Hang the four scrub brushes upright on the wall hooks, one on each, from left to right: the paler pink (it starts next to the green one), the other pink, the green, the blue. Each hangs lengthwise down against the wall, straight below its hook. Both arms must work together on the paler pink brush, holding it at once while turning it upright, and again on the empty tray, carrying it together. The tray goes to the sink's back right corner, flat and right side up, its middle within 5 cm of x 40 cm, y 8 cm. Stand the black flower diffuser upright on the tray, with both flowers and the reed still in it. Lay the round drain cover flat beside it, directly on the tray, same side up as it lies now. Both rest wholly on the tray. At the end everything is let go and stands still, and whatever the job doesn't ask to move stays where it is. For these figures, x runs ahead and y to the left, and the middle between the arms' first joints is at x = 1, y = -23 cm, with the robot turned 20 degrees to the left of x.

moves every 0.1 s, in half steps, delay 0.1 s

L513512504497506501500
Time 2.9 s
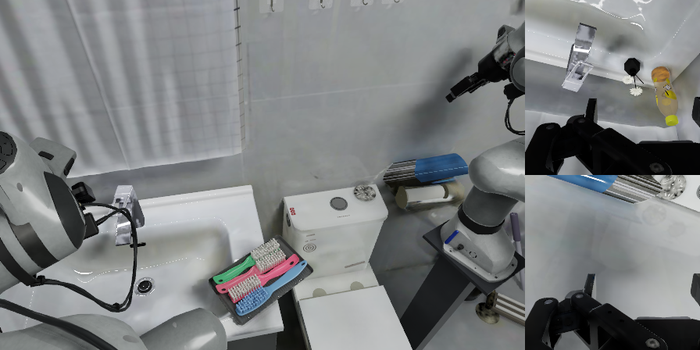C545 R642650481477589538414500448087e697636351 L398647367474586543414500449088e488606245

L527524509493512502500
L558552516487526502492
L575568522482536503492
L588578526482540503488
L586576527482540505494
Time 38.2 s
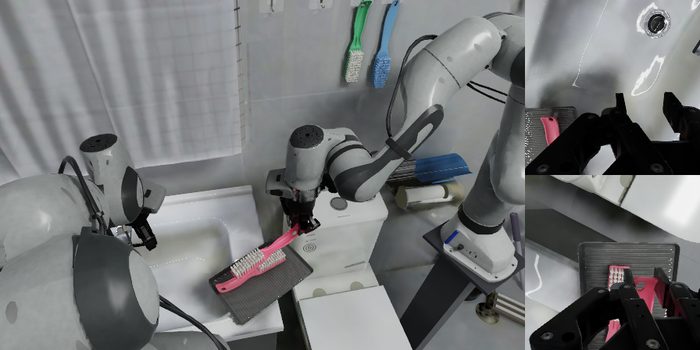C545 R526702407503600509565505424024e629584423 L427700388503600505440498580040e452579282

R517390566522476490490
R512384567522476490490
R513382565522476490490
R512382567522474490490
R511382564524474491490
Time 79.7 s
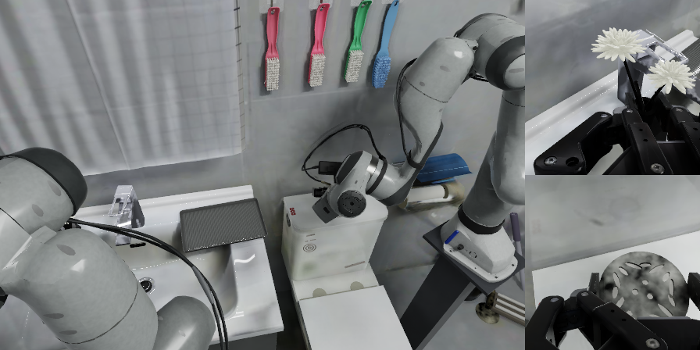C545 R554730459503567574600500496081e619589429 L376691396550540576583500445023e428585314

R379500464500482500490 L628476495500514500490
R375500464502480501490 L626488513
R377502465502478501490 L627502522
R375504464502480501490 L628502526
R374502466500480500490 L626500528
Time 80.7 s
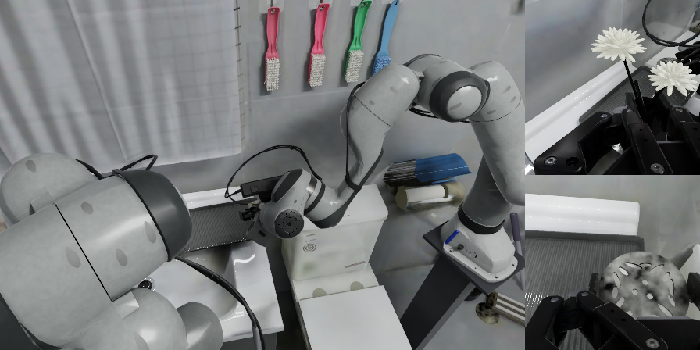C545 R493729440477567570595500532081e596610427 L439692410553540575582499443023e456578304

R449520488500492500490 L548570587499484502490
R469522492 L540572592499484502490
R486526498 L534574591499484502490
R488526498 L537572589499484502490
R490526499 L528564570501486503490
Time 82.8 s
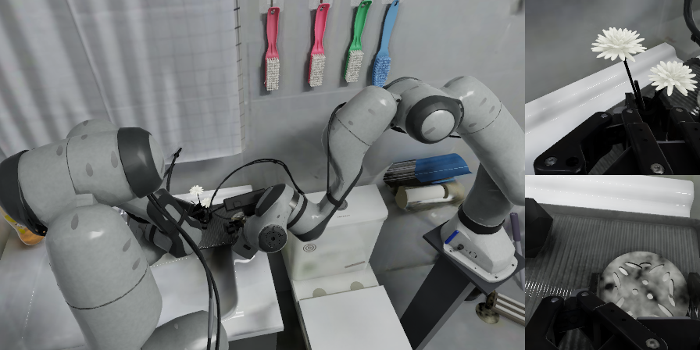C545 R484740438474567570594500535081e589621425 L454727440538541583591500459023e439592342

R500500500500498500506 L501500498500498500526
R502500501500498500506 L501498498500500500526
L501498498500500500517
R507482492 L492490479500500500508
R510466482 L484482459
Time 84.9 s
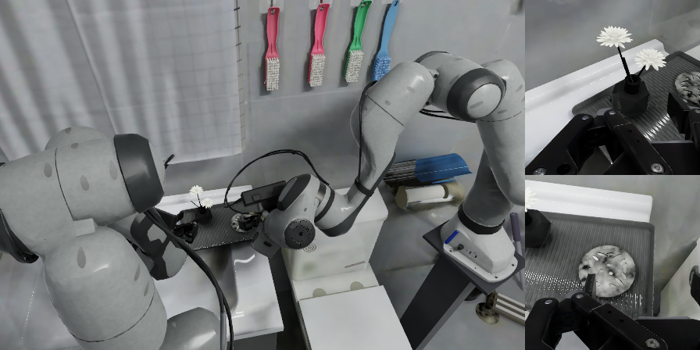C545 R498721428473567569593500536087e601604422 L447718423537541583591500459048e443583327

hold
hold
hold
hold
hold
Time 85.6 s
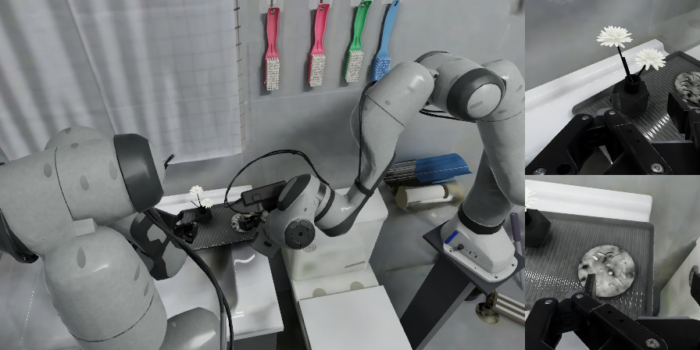C545 R498721428473567569593500536087e601604422 L447718423537541583591500459048e443583327

done
